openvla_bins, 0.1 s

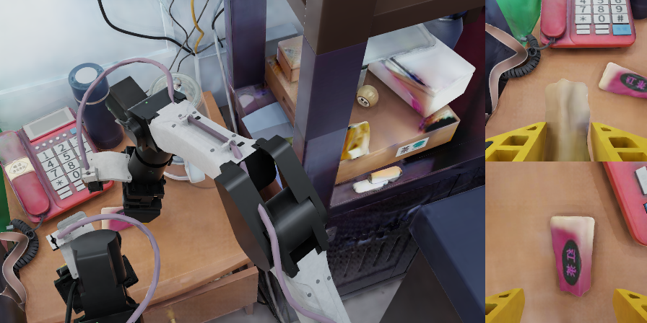R -190 64 967, -38 58 72, -19 -81 55, 61. L -242 152 866, -44 -22 87, 83 -46 31, 29. Camera 916, 0 -55 -83

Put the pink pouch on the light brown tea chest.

126 132 133 128 127 126 167 128 128 128 128 128 128 69
